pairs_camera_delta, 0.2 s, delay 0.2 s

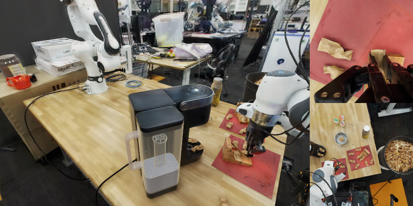R 393 207 639, 3 87 50, -20 49 -85, 15. Camera 542, -2 -87 -50

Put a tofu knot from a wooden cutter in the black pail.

position x=+31 y=-83 z=+2 rotation rx=+0.1 ry=+5.5 rz=+3.0 grip=-15
